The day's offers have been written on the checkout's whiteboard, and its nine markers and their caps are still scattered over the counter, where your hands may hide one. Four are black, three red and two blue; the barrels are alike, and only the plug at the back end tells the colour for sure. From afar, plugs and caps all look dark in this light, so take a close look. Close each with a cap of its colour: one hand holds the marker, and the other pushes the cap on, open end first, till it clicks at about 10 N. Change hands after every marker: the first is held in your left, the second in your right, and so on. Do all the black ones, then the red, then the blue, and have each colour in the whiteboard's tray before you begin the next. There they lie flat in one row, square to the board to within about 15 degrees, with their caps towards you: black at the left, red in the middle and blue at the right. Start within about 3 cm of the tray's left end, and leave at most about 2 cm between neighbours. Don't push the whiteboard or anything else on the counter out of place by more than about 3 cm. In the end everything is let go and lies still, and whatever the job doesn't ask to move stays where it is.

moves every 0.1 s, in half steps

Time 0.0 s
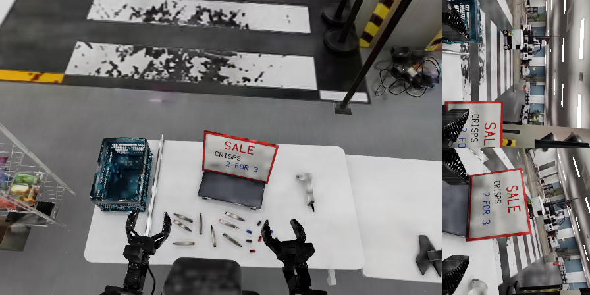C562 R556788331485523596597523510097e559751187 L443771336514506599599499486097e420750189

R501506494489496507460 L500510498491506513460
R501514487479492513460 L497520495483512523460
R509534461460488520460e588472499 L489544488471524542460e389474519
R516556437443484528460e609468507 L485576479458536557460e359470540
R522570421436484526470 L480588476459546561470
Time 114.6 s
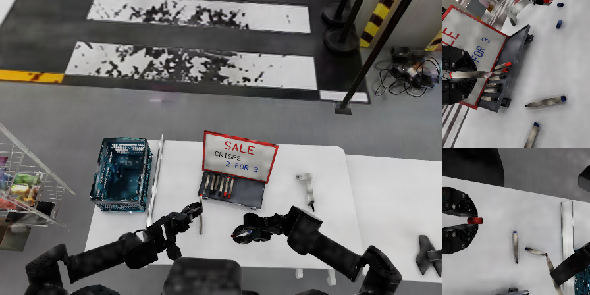C562 R517822319435576499508508599010e609734262 L483810349554553565418551527010e380742267

R434492526455560525491 L527492520497468455491
R437492528451558526491 L526496514497470453491
R440492533449554527491 L522504499496474458491
R446494534447552527491e451558500 L520510487497478464491
R458494537449546527491e451552500 L514512482497488480491
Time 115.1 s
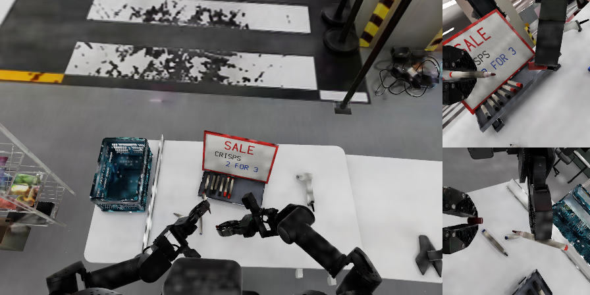C562 R500819325418558503544558569010e599745264 L489810350554535577437577509010e388753260

R466492537451542526491 L508510484499496494491
R484494535472526513491 L503500495
R492496527490510502491 L503500497
R497496515
R500496510
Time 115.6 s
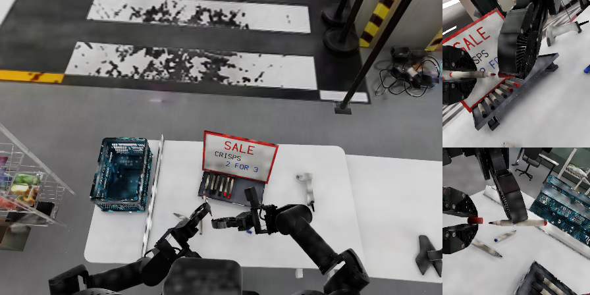C562 R496818330414551506547573550010e593750266 L490811348554534577438578508010e389755258

R503500505
R501502504
R501500504
R501500504
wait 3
R500498508502500501491
R497498515
R496496515
R495494512
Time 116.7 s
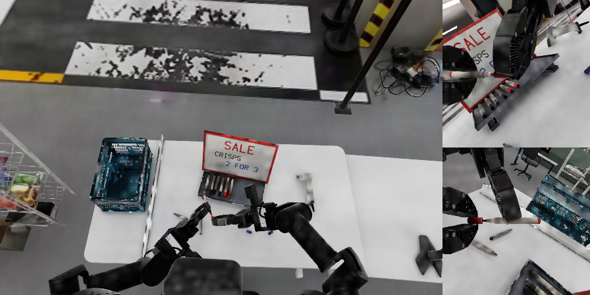C562 R496818333414551507547572551010e592750267 L490811349554534577438578508010e389755258

R494494516
R491492523
R487488532
R484484537
R486486534
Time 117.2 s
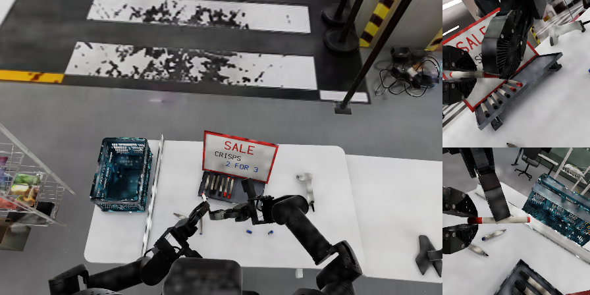C562 R493815339414551505547573550010e588750273 L488810350552533578438578508010e389755258

R490484533 L508502492
R494488524 L513506485
R498490519 L514506482498506499491
R500490516 L516506480496506499491
R500490516 L516506482496506501491
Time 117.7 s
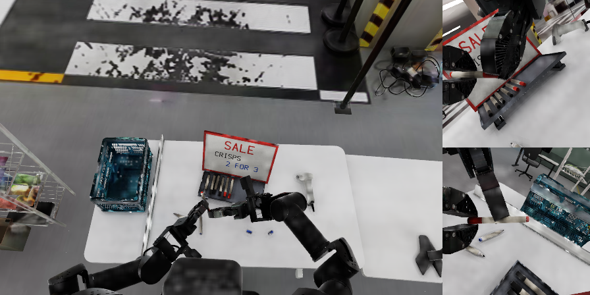C562 R492815340414551505547573550010e587750274 L487810351552533579438578508010e389755259

R500490518 L516506482
R500490518 L516506482
R500490516 L516506480
R500492516 L516508480
R500492516 L516508480
R500492516 L516508480
R500492516 L516508480
R500492516 L516508480
R500492516 L516508480
R506498501504502501507 L516508480498504499521
R513506485 L516508480498504499521
R511506485 L508504471498504499517
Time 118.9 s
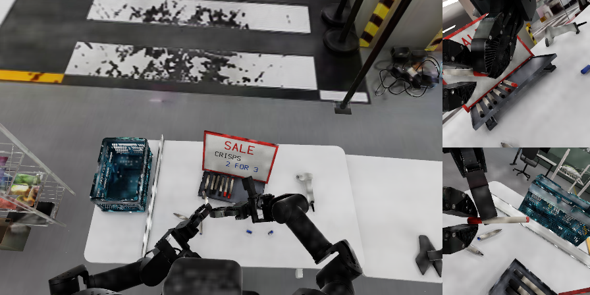C562 R494815340414551507547572551010e588749273 L490811347554535577439578508025e388754258

R503508485 L482486484502500500507
R501502498497502495500 L477478466485500489500
R505502503493506489500 L482470451470502476500
R517502521486516477500 L513474460455504468500
R532502540481526463500 L540492472444504462500
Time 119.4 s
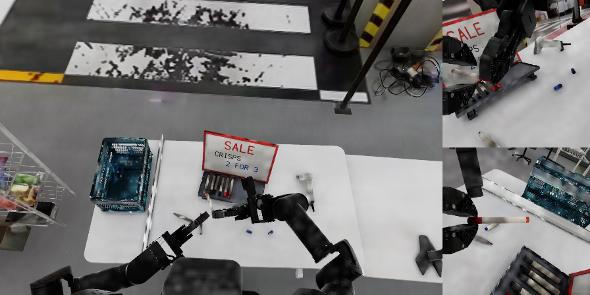C562 R497817341423563510561568540010e587750274 L490809336563544563454587485029e382748256

R542502554482530461500 L558500486442502463500
R547504559483532463500 L560512494439500467500
R551514560482536461500 L567524498436498472500
R554520563484540459500 L566532502435496479500
R555532565487544456500 L569542504432496483500
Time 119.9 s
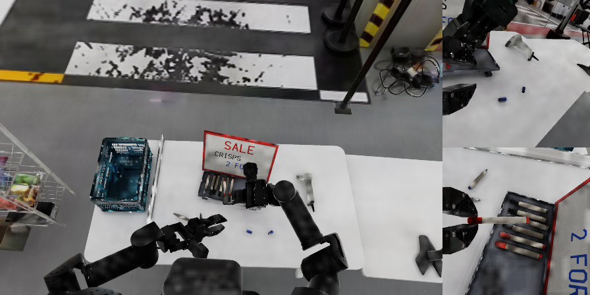C562 R511822357459589518591541504010e578750281 L509815330578555531477571433029e391754264

R555542565489548453500 L567548506431494486500e584546531
R535556541492538465500 L566554509430492490500e596544532
R515564521496528476500 L563564507427490495500
R509556504497514486500 L550570511433490502500
R499542494 L538572513437492505500
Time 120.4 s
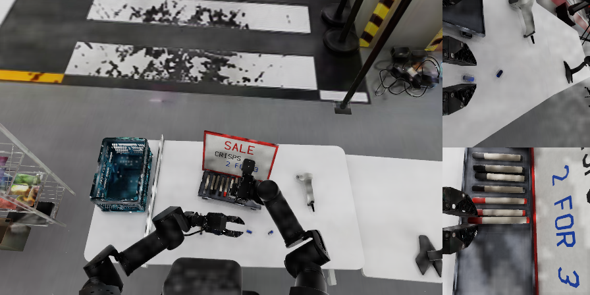C562 R518834365486597521596518479010e567752285 L528829328581559497484517403029e414762273

R501526498 L517560512456494506500
R500514500 L499544515475494506500
R498506500 L492526510489496505500
L496510507
L497502505
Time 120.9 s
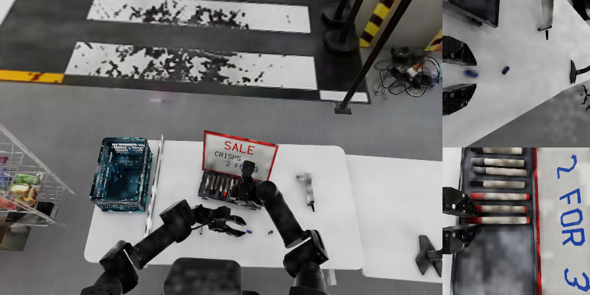C562 R518837365487597520596518479010e566752285 L529836329580560489486500401029e425762278

L497502505
L497502505
L497502503
L497502503
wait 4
R500500500500500500514 L504502499
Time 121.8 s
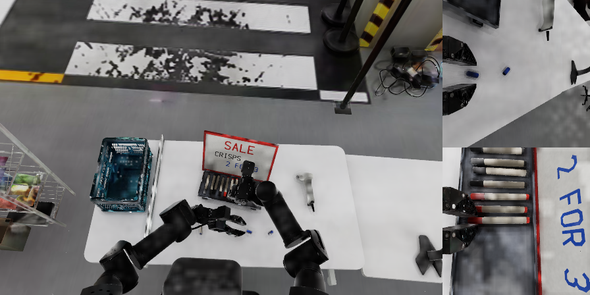C562 R518837365487597520596518479010e566752285 L529836330579560489487500401029e425762278

L510506500500498500500
R501488498 L524510496
R501476498500500500494 L532514494500496500500
R495442495499488506492 L531520492
R489414490495478512493 L527526493
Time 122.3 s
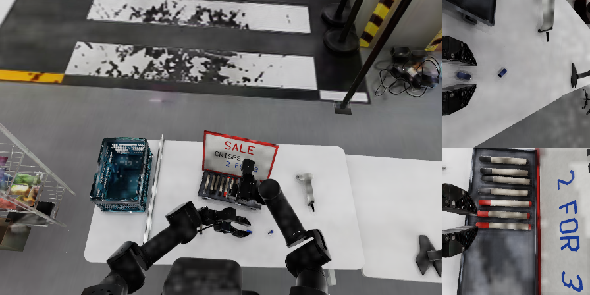C562 R517832363484597518596519482017e567752285 L534838330580560491489500401029e430763278

R481416507496466517500 L517530494e526492514
R469434516497458521500 L512528497e523490517
R485468508495470514500 L504524499
R497486505498484507500 L503516497
R502500500499494502500 L502508500
